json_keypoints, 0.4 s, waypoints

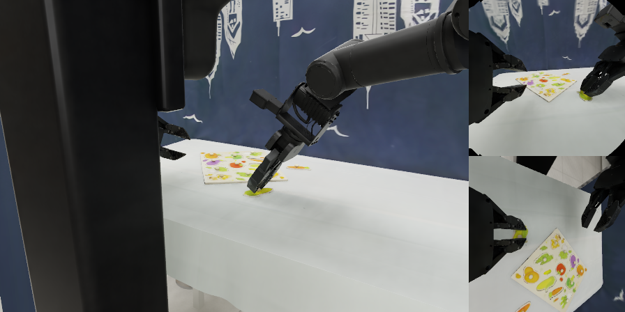R 183 -85 23, 2 55 -84, 100 -4 -1, 24. L 161 129 94, 90 -17 -39, -38 7 -92, 39. Camera -516 -463 321, 81 52 -28, 54 -84 1
{"right": {"points": [180.6, -151.0, 123.6, 161.0, -84.1, 23.5, 204.7, -85.9, 23.3]}, "left": {"points": [52.5, 149.7, 140.7, 149.7, 131.0, 66.7, 172.3, 126.7, 121.1]}}

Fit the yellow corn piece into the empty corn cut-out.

{"right": {"points": [180.9, -150.3, 122.3, 173.1, -84.1, 22.0, 193.1, -84.9, 21.9]}, "left": {"points": [52.2, 149.5, 140.8, 149.3, 130.8, 66.6, 172.2, 126.5, 121.9]}}
